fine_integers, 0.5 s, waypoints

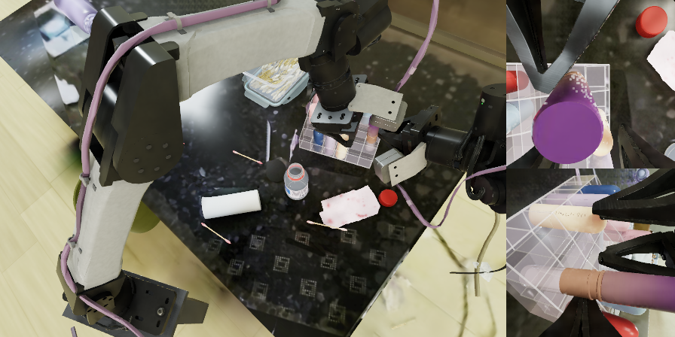R 395 -63 67, 40 83 -39, 19 34 92, 0. L 373 -12 76, -6 -34 -94, -99 14 1, 38. Camera 52 -1 554, 39 26 -88, 28 -95 -15
39500,-6342,6695,5755,23741,15875,0,37320,-1228,7643,18779,-21477,3140,3785

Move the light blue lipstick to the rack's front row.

38701,-7195,4097,6968,24516,15214,0,42158,-3429,13643,19162,-20014,5339,3838
